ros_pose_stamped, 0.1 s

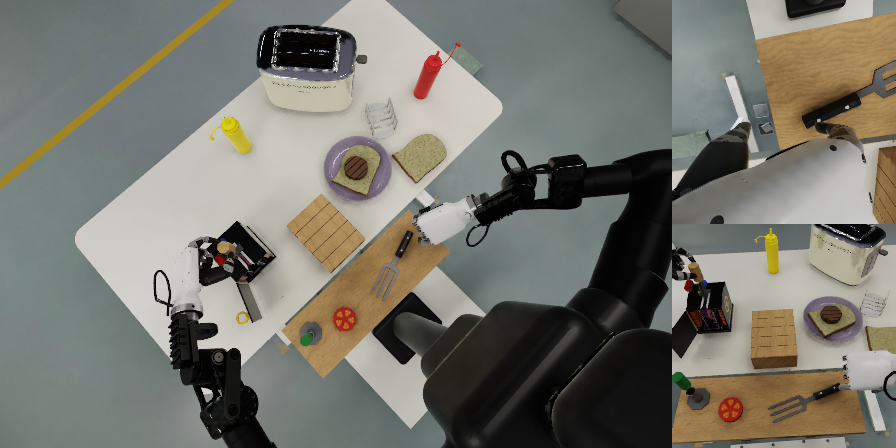R 273 -176 69, 0 0 -100, 20 98 0, 64, tips -21 103 188, -19 182 201, -34 117 152, -55 123 145, -76 129 139. L 575 214 213, 0 -84 -54, 100 0 0, 24, tips 20 133 171, 22 193 183, 30 145 130, 52 150 125, 74 154 119. Camera 347 99 953, 13 -12 -98, -71 -71 0
right_pose: {position: {x: 0.2734, y: -0.1755, z: 0.0688}, orientation: {x: 0.100, y: 0.995, z: -0.002, w: 0.001}}
right_gripper: {position: 0.0635}
right_thumb: {thumb_x: -0.0210, thumb_y: 0.1025, thumb_z: 0.1881}
right_index: {index_x: -0.0189, index_y: 0.1817, index_z: 0.2014}
right_middle: {middle_x: -0.0339, middle_y: 0.1174, middle_z: 0.1520}
right_ring: {ring_x: -0.0549, ring_y: 0.1231, ring_z: 0.1451}
right_little: {little_x: -0.0760, little_y: 0.1292, little_z: 0.1394}
left_pose: {position: {x: 0.5749, y: 0.2144, z: 0.2128}, orientation: {x: 0.621, y: 0.619, z: -0.338, w: 0.341}}
left_gripper: {position: 0.0238}
left_thumb: {thumb_x: 0.0205, thumb_y: 0.1328, thumb_z: 0.1712}
left_index: {index_x: 0.0225, index_y: 0.1930, index_z: 0.1831}
left_middle: {middle_x: 0.0303, middle_y: 0.1452, middle_z: 0.1303}
left_ring: {ring_x: 0.0521, ring_y: 0.1500, ring_z: 0.1247}
left_little: {little_x: 0.0737, little_y: 0.1540, little_z: 0.1192}

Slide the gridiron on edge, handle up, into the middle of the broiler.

right_pose: {position: {x: 0.2736, y: -0.1758, z: 0.0689}, orientation: {x: 0.101, y: 0.995, z: -0.001, w: 0.002}}
right_gripper: {position: 0.0696}
right_thumb: {thumb_x: -0.0210, thumb_y: 0.1030, thumb_z: 0.1881}
right_index: {index_x: -0.0190, index_y: 0.1813, index_z: 0.2015}
left_pose: {position: {x: 0.5825, y: 0.2136, z: 0.2110}, orientation: {x: 0.620, y: 0.620, z: -0.339, w: 0.340}}
left_gripper: {position: 0.0000}
left_thumb: {thumb_x: 0.0205, thumb_y: 0.1327, thumb_z: 0.1712}
left_index: {index_x: 0.0225, index_y: 0.1929, index_z: 0.1831}
left_little: {little_x: 0.0736, little_y: 0.1540, little_z: 0.1192}
